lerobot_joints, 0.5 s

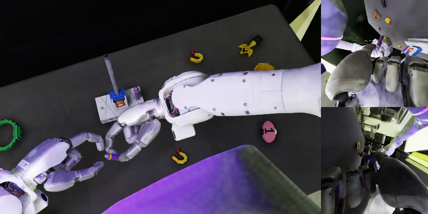R joints 83 -31 -22 82 -36 16 14, 355 66 142, -64 75 -17, -68 -45 58, 11, tips -26 -87 195, -22 -102 193, -14 -76 99, 6 -79 90, 22 -88 79. L joints 73 -68 -13 103 -69 -6 26, 365 99 167, -23 -82 -52, 96 -29 3, 24, tips -44 80 195, -40 110 194, -18 73 100, 1 74 93, 22 80 85. Camera 187 29 789, 35 -14 -93, -37 -93 0
{"right_j1.pos": 83.1, "right_j2.pos": -31.3, "right_j3.pos": -22.2, "right_j4.pos": 82.3, "right_j5.pos": -36.2, "right_j6.pos": 16.3, "right_j7.pos": 14.0, "right_grip.pos": 12, "right_thumb_x.pos": -26.3, "right_thumb_y.pos": -86.6, "right_thumb_z.pos": 195.1, "right_index_x.pos": -22.3, "right_index_y.pos": -102.4, "right_index_z.pos": 193.0, "right_middle_x.pos": -13.6, "right_middle_y.pos": -76.4, "right_middle_z.pos": 99.5, "right_ring_x.pos": 5.9, "right_ring_y.pos": -79.0, "right_ring_z.pos": 90.2, "right_little_x.pos": 22.2, "right_little_y.pos": -87.8, "right_little_z.pos": 79.2, "left_j1.pos": 72.9, "left_j2.pos": -68.2, "left_j3.pos": -12.5, "left_j4.pos": 103.4, "left_j5.pos": -69.0, "left_j6.pos": -6.4, "left_j7.pos": 26.2, "left_grip.pos": 25, "left_thumb_x.pos": -43.5, "left_thumb_y.pos": 79.9, "left_thumb_z.pos": 195.2, "left_index_x.pos": -40.1, "left_index_y.pos": 110.3, "left_index_z.pos": 194.5, "left_middle_x.pos": -18.3, "left_middle_y.pos": 73.3, "left_middle_z.pos": 99.9, "left_ring_x.pos": 1.0, "left_ring_y.pos": 74.2, "left_ring_z.pos": 93.0, "left_little_x.pos": 21.6, "left_little_y.pos": 80.3, "left_little_z.pos": 85.3}

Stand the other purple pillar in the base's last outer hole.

{"right_j1.pos": 83.1, "right_j2.pos": -31.3, "right_j3.pos": -22.2, "right_j4.pos": 82.3, "right_j5.pos": -36.2, "right_j6.pos": 16.3, "right_j7.pos": 14.0, "right_grip.pos": 0, "right_thumb_x.pos": -26.3, "right_thumb_y.pos": -86.6, "right_thumb_z.pos": 195.1, "right_index_x.pos": -22.3, "right_index_y.pos": -102.3, "right_index_z.pos": 192.9, "right_middle_x.pos": -13.6, "right_middle_y.pos": -76.4, "right_middle_z.pos": 99.5, "right_ring_x.pos": 5.9, "right_ring_y.pos": -79.0, "right_ring_z.pos": 90.2, "right_little_x.pos": 22.2, "right_little_y.pos": -87.8, "right_little_z.pos": 79.2, "left_j1.pos": 72.3, "left_j2.pos": -67.4, "left_j3.pos": -12.9, "left_j4.pos": 104.6, "left_j5.pos": -70.3, "left_j6.pos": -8.7, "left_j7.pos": 24.0, "left_grip.pos": 27, "left_thumb_x.pos": -43.4, "left_thumb_y.pos": 80.2, "left_thumb_z.pos": 195.1, "left_index_x.pos": -39.9, "left_index_y.pos": 109.8, "left_index_z.pos": 194.3, "left_middle_x.pos": -18.3, "left_middle_y.pos": 73.3, "left_middle_z.pos": 99.9, "left_ring_x.pos": 1.1, "left_ring_y.pos": 74.1, "left_ring_z.pos": 93.1, "left_little_x.pos": 21.6, "left_little_y.pos": 80.3, "left_little_z.pos": 85.3}
